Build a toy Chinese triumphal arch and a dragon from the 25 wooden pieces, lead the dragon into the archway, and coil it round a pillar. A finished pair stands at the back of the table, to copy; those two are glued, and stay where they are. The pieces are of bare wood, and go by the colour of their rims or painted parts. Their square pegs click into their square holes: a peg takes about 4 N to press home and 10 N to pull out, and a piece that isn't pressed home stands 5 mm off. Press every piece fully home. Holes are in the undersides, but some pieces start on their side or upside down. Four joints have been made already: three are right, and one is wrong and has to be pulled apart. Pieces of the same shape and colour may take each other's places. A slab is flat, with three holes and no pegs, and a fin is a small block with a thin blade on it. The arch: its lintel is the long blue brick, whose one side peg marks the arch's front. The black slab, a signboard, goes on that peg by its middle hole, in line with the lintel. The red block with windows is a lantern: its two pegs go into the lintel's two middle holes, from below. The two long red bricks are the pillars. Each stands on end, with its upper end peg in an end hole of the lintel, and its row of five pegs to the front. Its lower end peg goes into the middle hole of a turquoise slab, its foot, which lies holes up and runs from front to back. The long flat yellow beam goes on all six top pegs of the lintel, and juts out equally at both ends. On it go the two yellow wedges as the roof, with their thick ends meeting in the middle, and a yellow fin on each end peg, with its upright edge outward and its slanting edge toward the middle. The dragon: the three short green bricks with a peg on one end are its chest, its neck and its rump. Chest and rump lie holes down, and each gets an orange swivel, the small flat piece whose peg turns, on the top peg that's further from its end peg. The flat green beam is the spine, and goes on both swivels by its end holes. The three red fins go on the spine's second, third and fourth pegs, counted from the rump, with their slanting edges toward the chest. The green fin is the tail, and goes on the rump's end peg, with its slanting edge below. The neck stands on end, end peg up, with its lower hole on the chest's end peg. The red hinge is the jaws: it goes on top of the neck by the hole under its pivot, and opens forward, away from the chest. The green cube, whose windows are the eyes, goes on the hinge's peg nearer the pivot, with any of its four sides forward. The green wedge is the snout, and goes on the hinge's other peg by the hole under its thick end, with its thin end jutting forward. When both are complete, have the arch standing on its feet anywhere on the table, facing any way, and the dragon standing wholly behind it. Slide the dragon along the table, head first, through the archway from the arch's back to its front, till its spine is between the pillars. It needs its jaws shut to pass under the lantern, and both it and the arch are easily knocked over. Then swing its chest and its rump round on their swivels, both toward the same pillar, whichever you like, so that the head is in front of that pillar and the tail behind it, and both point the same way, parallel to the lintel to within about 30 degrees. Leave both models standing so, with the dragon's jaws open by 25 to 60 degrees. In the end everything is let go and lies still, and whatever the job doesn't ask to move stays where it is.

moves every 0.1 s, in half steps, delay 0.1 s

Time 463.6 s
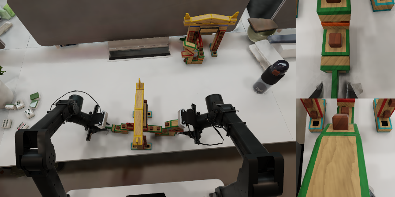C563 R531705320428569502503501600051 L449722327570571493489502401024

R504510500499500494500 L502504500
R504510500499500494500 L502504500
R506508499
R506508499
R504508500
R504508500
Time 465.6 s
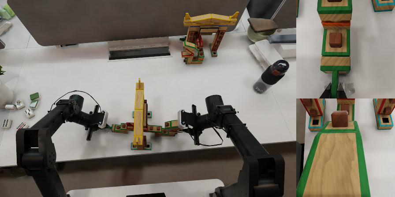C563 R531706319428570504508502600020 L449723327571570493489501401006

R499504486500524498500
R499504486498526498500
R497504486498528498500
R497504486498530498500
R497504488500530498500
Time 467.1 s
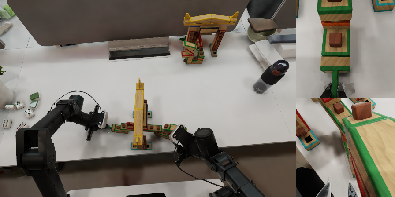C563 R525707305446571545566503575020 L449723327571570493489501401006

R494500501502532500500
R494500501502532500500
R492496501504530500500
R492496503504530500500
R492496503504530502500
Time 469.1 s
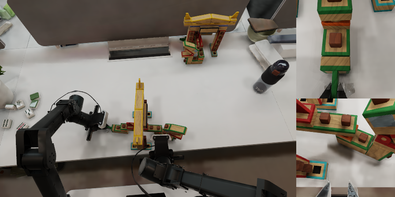C563 R509708299495573568600502505020 L449723327571570493489501401006

R505492510508508499500
R505492508508504499500
R505492508508504499500
R503490510508504499500
R503490510508504499500
R505492510508504499500
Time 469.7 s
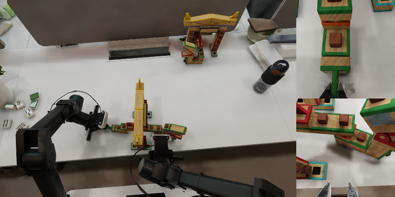C563 R508708299497573568600503502020 L449723327571570493489501401006

R505492508508504497500
R505492508508504497500
R505492510508502497500
R505492510508502499500
R505492510508504499500
R505492510508504499500
R526474500501498492540
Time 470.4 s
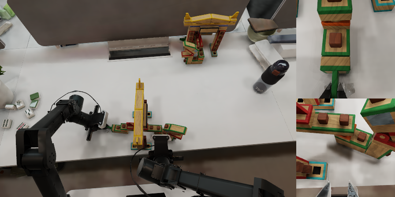C563 R508708299497573568600502502020 L449723327571570493489501401006

R549458490493494487540
R586444475473476482528
R615444466454462474509
R609466471451448482500
R588492477454438492500
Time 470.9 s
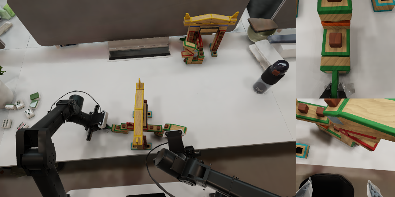C563 R527696294493588546598498520062 L449723327571570493489501401006

R561502487467434505500
R545500492477434516500
R532490499492436525500
R526482500501438532500
R521474510519438540500
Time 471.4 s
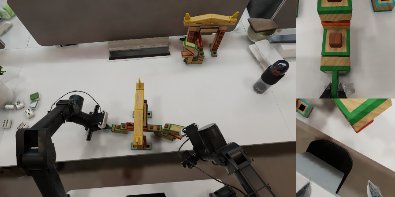C563 R539695293466592522582517555062 L449723327571570493489501401006

R519470516530440545500
R509482541554444551500
R499496560572448554500
R488516571571462540500
R480528571562476527500
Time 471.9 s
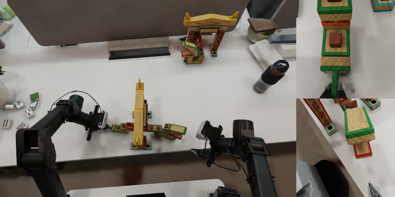C563 R543692301427563526547519586062 L449723327571570493489501401006

R476532552539488513500
R475530536522494506500
R484516521510498503500
R495506510
hold
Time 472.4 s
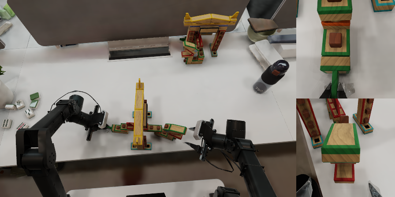C563 R538699310419549533538501592062 L449723327571571493489501401006

hold
hold
R488514505500500500488
R477526510500500500488
R473536516500502500493
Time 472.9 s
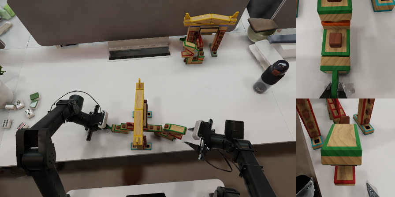C563 R536701309418549531537502593051 L449723327571571493489501401006

R474542520
R476538520
R478532520
R489520517
R499508512
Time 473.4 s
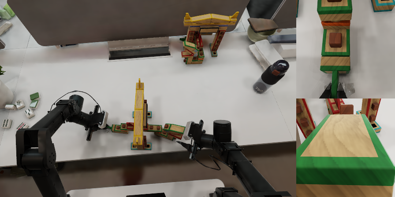C563 R530708312418548531537503593051 L449723327571571493489501401006

R503504508
R504504504
R504504504
R504504504
R504504504
R504504504
R504504504
R504504504
R502504502
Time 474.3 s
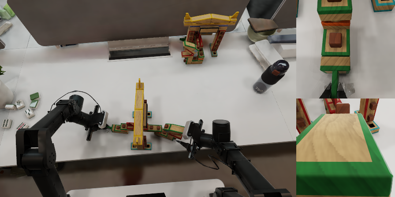C563 R530709312419549532538502593051 L449723327571571493489501401006

hold
hold
hold
hold
R502500502500500500469
R500500502500500500469
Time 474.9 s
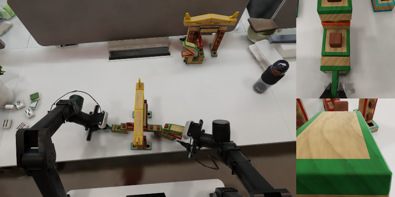C563 R530709313419549533538502592038 L449723327571571493489501401006

R500500500500500500482
R500498500500500500489
R500498500500500500489
R500500500500500500489
R500500498500502500490
R498498496500506500490
R495498492500512500490
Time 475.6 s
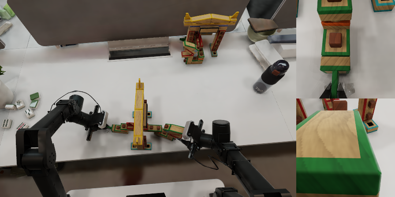C563 R530709312420549533539502592031 L449723327571571493489501401006

R495498490500518500490
R493500489500522500490
R491500489500524500490
R491498489500524502490
R491498489498524502490
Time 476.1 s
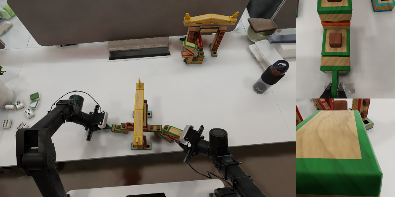C563 R528709309426549545553501585031 L449723327571571493489501401006

R491498489498524502490
R491500491500524502490
R491500493500522502490
R491498493500520502490
R491498493498520502490
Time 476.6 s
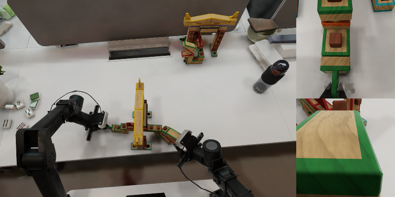C563 R526709306435549558567501574031 L449723327571571493489501401006

R491500493498520502490
R491500493500518502490
R491500493500518502490
R491500493500518500490
R491500493498518502490
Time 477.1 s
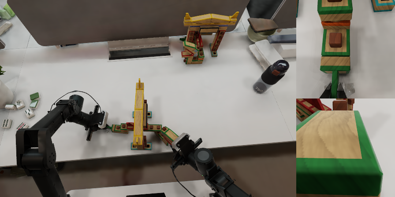C563 R523709305444549567577501564031 L449723327571571493489501401006

R493500493498518502490
R490500495498518502490
R490500495498518500490
R490498495500520502490
R488498495500520502490
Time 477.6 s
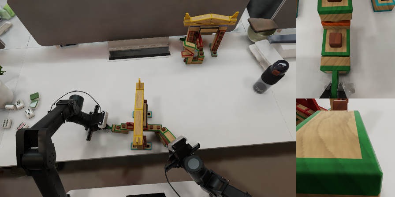C563 R520709303454549574585501552031 L449723327571571493489501401006

R488500497500520502490
R486500497500522502490
R486500495498522500490
R486500495498524502490
R484500495498524502490
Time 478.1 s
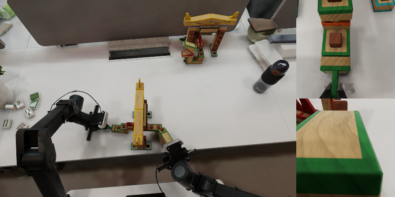C563 R517709301467549581593501537031 L449723327571571493489501401006

R484500495500524502490
R484500497500524502490
R484500497498524502490
R484500497498524502490
R486500497500522502490
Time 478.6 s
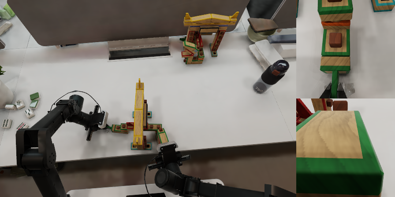C563 R513709301481549585598501521031 L449723327570571493489501401006

R488500499500520500490
R492500499500516500490
R494500499500512500490
R498500500500506500490
hold
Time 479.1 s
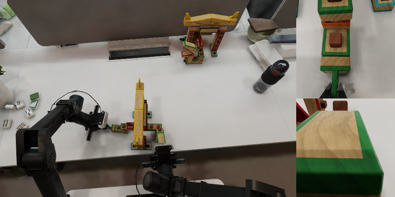C563 R510709301492549587600501509031 L449723327570571493489501401006

hold
hold
R502500500500500500520
R502500500500500500520
R502498500500502500514
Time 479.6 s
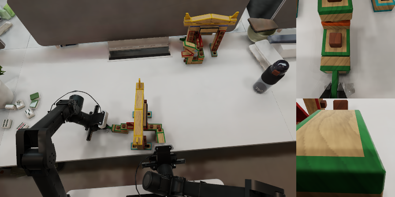C563 R510710300492549587600502508043 L449723327570571493489501401006

R502496502
R502496502
R502498502
R502498502
R503480492
R504464482
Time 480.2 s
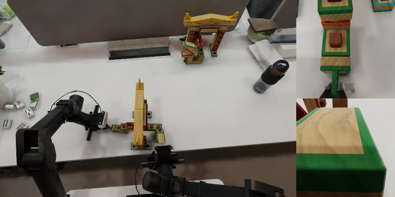C563 R510709300492550586600502508050 L449723327570571493489501401006

R509438469 L500500498500498500495
R515422461504502496500 L500500496500494500495
R521412460501502494500 L499500492500490500495
R529414464495504492500 L499500490498486500495
R552408484469486487500 L499500488498478500495
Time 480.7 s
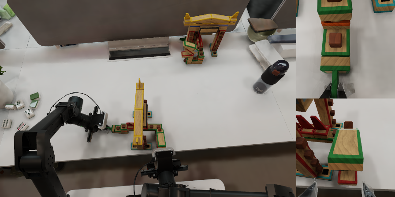C563 R510692290491553585600503509050 L449723325571571496494501400006

R570406500443468483500 L499500484500472500495
R572406508459442490500 L502500482500468500495
R562424503482422498500 L503500486500466500495
R548434502512422503500 L503500488500466500495
R530436505531426509500 L503500488500464500495
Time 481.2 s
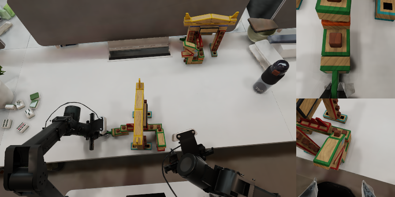C563 R525672292467572562592510538050 L449723320570571511515500401006

R518450505538442505500 L505500490500464500495
R510462503536454503500 L505498490500462500495
R500478502524472500500 L507498491500460500495
R494488499512486499500 L509498489500458500495
R494494501506494501500 L511498489500454500495
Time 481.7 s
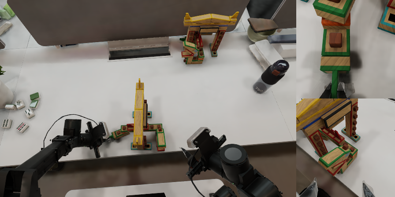C563 R530664292443557559574503568050 L451722314563571531544500410006

R498496504 L513498489500450500495
R498494504 L517498489502448498495
R498494504 L517498489500448498495
R498494502 L517498491500450498495
R498494502 L517498493500452498495
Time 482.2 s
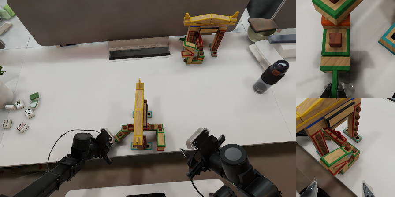C563 R530664292443557559573503568050 L456722309550571549570501428006

R498494504 L514498495500452496495
R498494504 L514498495500454496495
R498494504 L516498495500456498495
R500494504 L516498497500456498495
R500494504 L518498498500454498495
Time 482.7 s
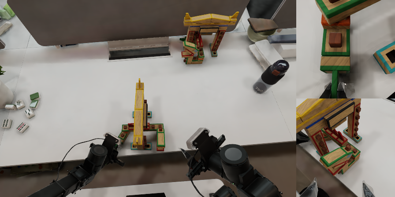C563 R530664292443557559573503568050 L462722305530571563590501456006

R498494504 L520500498500452498495
R498494504 L518500500500454498495
R500494504 L518500502500456498495
R500494504 L510500503500466498495
R498494504 L504500502500476498495
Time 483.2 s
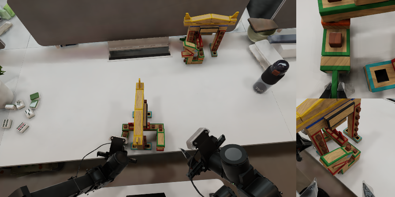C563 R530664292443557559573503568050 L468722304510571569599501485006

R498494504 L498500504500486500495
R500494504 L494500503502490500495
R500494504 L492500503502494500495
R498494504 L492500505502494502495
R498496504 L492500505502494502495
